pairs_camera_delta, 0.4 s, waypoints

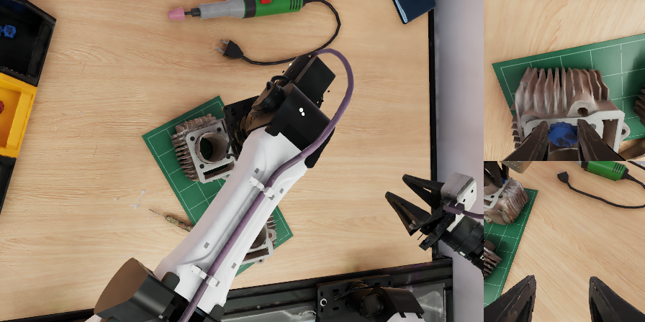R 270 49 619, -67 -59 45, 72 -64 25, 41. L -4 -41 638, -24 3 97, 33 94 5, 20. Camera 714, 33 -1 -94

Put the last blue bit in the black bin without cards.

R: position x=+0 y=+0 z=+0 rotation rx=-0.1 ry=+0.0 rz=+0.0 grip=+1 | L: position x=+7 y=-7 z=-12 rotation rx=+3.2 ry=+1.3 rz=+0.2 grip=-4
